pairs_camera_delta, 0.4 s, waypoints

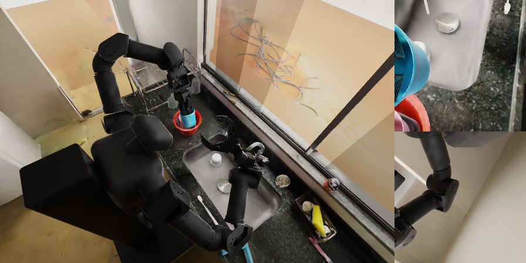R 32 -44 829, -75 -66 -11, 66 -72 -19, 95. L -48 -70 1076, 20 83 53, -69 -27 68, 18. Camera 1181, 0 -59 -81

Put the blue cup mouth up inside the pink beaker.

R: position x=+0 y=+0 z=+0 grip=-1 | L: position x=-22 y=-72 z=+65 rotation rx=+22.2 ry=-6.7 rz=+7.8 grip=+38
